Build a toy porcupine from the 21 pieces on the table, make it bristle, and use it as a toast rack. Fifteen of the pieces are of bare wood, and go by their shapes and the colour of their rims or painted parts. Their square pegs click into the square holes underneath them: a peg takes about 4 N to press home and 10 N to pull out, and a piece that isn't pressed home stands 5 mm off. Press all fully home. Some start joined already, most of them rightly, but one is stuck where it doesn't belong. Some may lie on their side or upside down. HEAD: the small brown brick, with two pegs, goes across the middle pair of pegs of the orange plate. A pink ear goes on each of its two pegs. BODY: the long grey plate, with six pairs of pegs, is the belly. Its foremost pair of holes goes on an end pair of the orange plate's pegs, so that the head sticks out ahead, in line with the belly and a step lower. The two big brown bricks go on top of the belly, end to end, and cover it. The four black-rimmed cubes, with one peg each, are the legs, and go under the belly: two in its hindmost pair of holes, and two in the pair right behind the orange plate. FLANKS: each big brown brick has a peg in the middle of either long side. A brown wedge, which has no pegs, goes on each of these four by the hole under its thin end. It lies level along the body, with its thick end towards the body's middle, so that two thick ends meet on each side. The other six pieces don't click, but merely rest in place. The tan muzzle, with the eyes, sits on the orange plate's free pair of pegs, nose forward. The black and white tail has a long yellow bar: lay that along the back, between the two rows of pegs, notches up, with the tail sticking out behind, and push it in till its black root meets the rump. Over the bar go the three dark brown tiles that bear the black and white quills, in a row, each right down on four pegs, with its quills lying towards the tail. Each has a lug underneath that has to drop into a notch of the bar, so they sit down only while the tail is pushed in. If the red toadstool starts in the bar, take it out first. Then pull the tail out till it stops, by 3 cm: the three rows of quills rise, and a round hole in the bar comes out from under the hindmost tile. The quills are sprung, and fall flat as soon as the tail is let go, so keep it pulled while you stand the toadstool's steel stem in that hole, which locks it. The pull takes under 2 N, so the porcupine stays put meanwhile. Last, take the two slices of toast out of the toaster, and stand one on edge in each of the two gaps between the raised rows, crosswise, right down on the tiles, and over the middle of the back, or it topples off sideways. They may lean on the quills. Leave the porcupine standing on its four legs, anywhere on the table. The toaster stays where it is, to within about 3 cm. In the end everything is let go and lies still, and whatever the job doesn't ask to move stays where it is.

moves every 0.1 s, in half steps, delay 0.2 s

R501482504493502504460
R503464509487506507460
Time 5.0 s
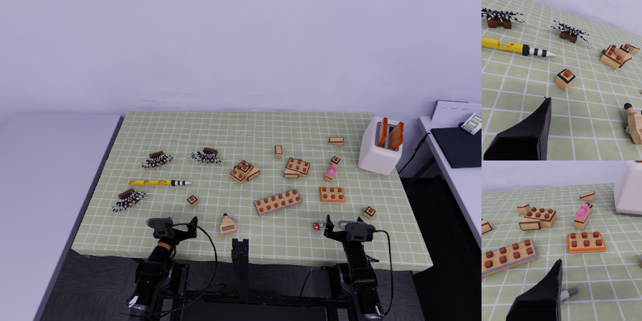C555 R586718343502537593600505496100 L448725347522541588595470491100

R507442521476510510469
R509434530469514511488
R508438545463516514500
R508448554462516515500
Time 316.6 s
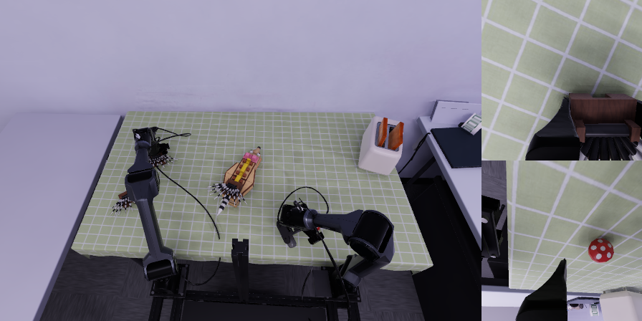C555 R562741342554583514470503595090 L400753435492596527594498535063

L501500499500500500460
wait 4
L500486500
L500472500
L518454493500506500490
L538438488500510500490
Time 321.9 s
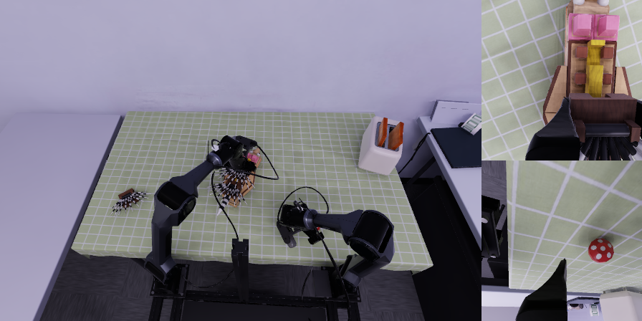C555 R562741342554583514470503595090 L501728396514596524591497459063

hold
hold
hold
hold
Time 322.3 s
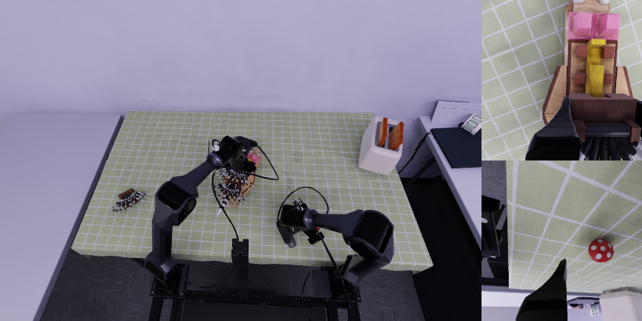C555 R562741342554583514470503595090 L501729396514596524591497459063

hold
hold
L500502500499500504490
L500508497494500508490
L497510494496500507490
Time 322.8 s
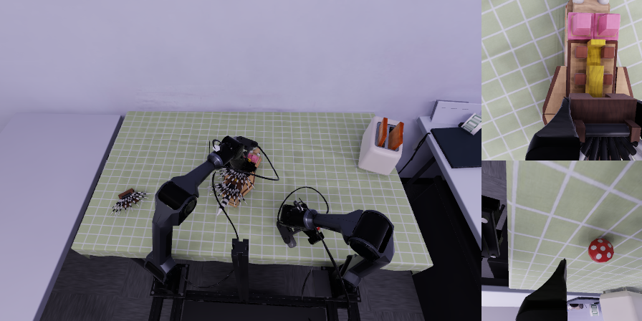C555 R562741342554583514470503595090 L501729396513596524591498458063

L494510491496500504490
L496508493
L494510494
L494512494
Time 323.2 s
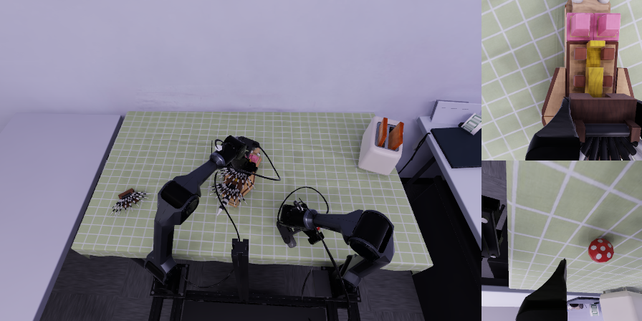C555 R562741342554583514470503595090 L501730396511597523590500457063

L494512494
L496512496
L496512496
L496514496
L496514496
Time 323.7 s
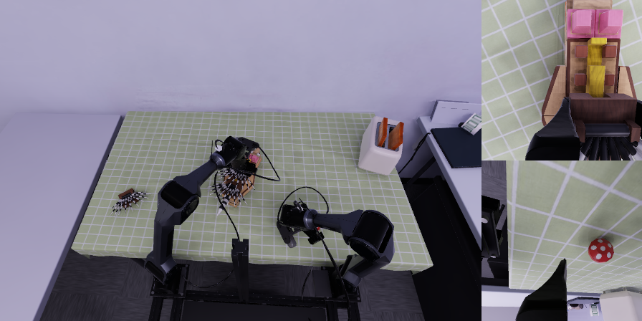C555 R562741342554583514470503595090 L501730396511597523590500457063

L497514497
L497514497
L497516497
L496520496
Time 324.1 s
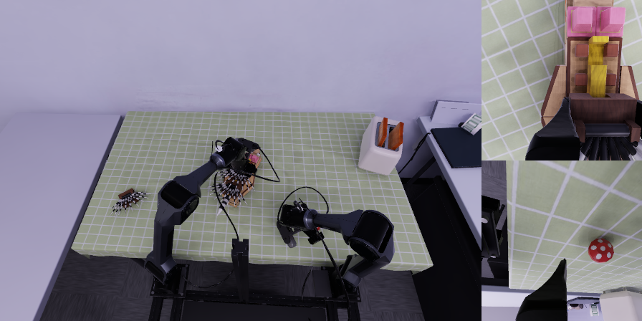C555 R562741342554583514470503595090 L501731395511597523590500457063

L496522496
L496526496
L496522496
L496520496
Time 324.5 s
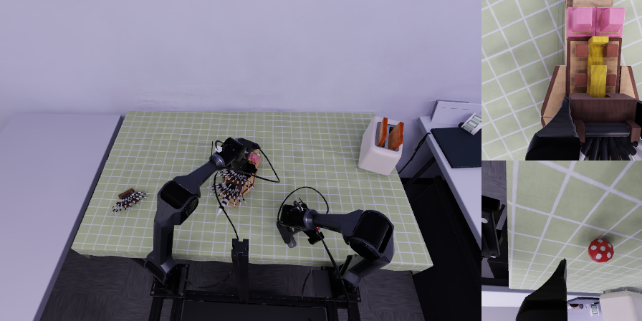C555 R562741342554583514470503595090 L501731395511597523590500457063

L496520496
L496520496
L496520496
L496520496
L497518497
L497518497
L496518496
L497518497
L496518496
L493518496
L493516496
L492516494
L492516494
L490516493
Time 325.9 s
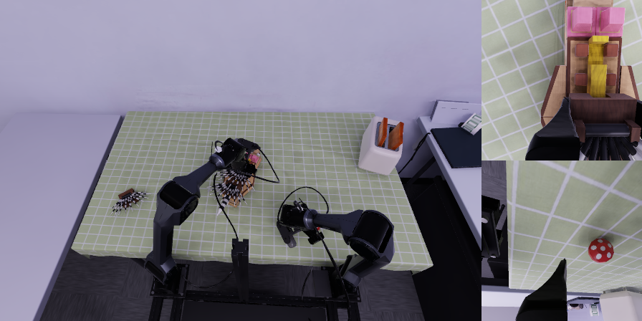C555 R562741342554583514470503595090 L501731395512596524590500457063

L490516493
L490516493
L490516493
L490516493494498503490
